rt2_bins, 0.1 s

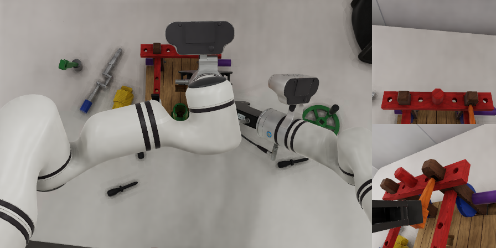R 440 -7 28, 41 72 -55, 34 -69 -64, 0. L 457 12 128, 49 4 -87, 9 -100 0, 11. Camera 105 10 1018, 27 3 -96, 10 -99 0

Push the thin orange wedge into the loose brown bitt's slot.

0 128 128 128 128 128 128 255 128 128 128 128 128 128 255
